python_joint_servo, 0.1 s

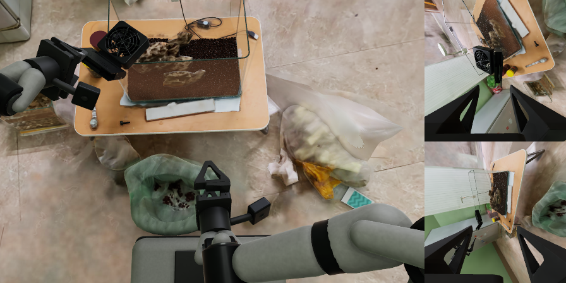R joints -109 30 -107 -142 -92 -50 -71, 304 -12 559, 87 8 -49, -49 1 -87, 84. L joints -61 73 -51 -99 -15 -18 -41, 553 262 616, 58 -28 -76, -59 50 -64, 59. Camera 177 -9 1259, 29 -2 -96, -4 -100 1
right.servo_j([-1.900, 0.531, -1.863, -2.480, -1.610, -0.874, -1.235])
right.gripper.move(0.084)
left.servo_j([-1.070, 1.270, -0.893, -1.720, -0.268, -0.308, -0.710])
left.gripper.move(0.059)

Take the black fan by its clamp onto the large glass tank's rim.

right.gripper.move(0.085)
left.servo_j([-1.074, 1.283, -0.902, -1.735, -0.255, -0.305, -0.716])
left.gripper.move(0.060)
